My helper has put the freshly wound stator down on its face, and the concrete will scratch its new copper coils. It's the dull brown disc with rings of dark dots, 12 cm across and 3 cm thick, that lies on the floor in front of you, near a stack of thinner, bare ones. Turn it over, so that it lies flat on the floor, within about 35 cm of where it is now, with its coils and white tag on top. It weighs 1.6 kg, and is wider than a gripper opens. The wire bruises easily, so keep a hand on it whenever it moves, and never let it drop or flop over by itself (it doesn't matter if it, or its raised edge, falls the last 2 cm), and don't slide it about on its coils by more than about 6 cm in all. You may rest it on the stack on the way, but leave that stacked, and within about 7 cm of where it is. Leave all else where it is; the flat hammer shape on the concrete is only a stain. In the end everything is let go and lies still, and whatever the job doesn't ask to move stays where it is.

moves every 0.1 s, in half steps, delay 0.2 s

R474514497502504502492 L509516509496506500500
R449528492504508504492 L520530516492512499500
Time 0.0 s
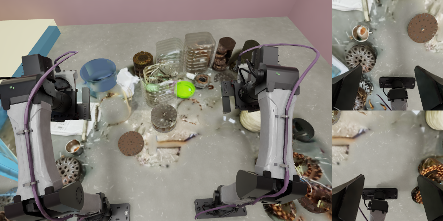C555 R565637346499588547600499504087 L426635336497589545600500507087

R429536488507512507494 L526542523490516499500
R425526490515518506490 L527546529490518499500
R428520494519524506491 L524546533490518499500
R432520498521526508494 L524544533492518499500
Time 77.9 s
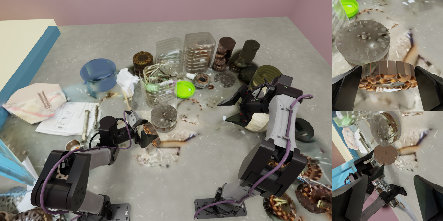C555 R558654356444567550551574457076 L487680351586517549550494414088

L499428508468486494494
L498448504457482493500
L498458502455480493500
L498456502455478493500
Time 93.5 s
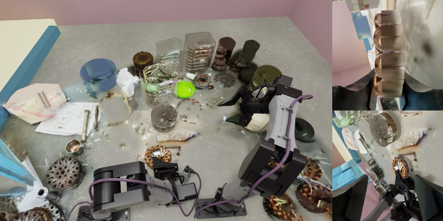C555 R558654356445567549551574456076 L490702323484536592505593464029

L512486501505502494490
L508486501
L506486501
L504486500
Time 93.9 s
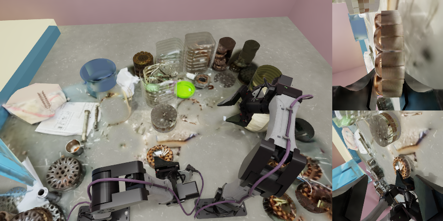C555 R558654356445567549551574456076 L492702323486538591510592463028

L504488500
L504488500
L502488500
L502488500
L498490500
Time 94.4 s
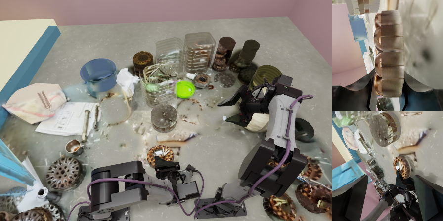C555 R558654356445567549551574456076 L493702323486538591510592463028

L494492501
L490494501
L490494501
L490494503
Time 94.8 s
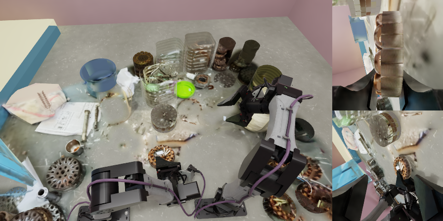C555 R558654356445567549551574456076 L494701323488538592511592463028

L490494501
L490494501
L492494501
L494490501502500502514
L496486500500500500500
L496480500500500502508
L492480501497500506495
L490486503493502511504
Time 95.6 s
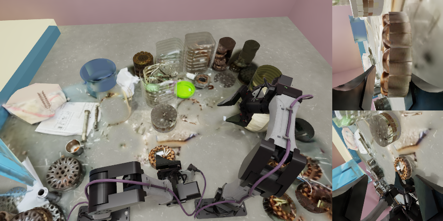C555 R558654356445567549551574456076 L495700323489537592515592465042

L489488505488504515500
L487498507482504520508
L485508506477506524500
L485518504475506527508
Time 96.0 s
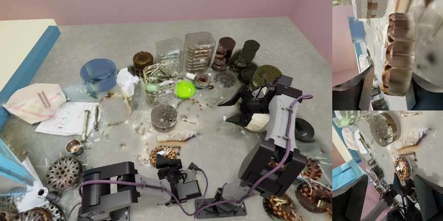C555 R558654356445567549551574456076 L496698323491539592519591463047

L484526502473506527506
L482526498471506527508
L481528494471506527500
L481530486471506525506
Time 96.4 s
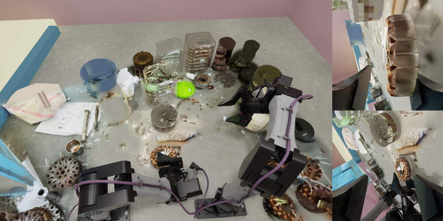C555 R558654356445567549551574456076 L497698323492544590516589458058

L483534476469506525500
L482534466471506523506
L482534460473504521500
L481534454476504519506
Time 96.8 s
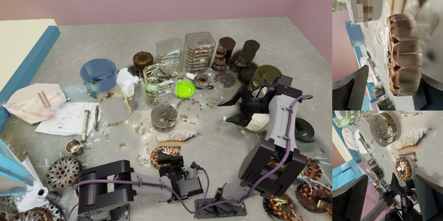C555 R558654356445567549551574456076 L497697323491546588512588455067

L479532453478502520500
L477530457480500520505
L472528459481500522500
L470530460481498524506
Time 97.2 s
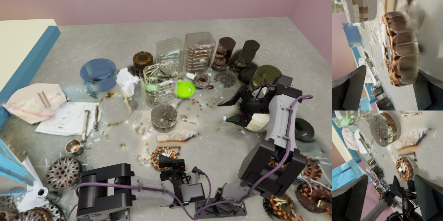C555 R558654356445567549551574456076 L499697318494549587512587452074

L468530464483498526500
L466530466483498526505
L461528467487498529500
L457526471486498533500
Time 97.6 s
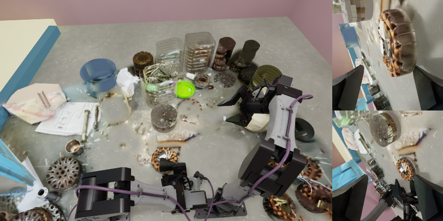C555 R558654356445567549551574456076 L501697313497551586515585450082

L449540470480496534500
L443550473478494536500
L443554471476494536500
L445554470476494536500
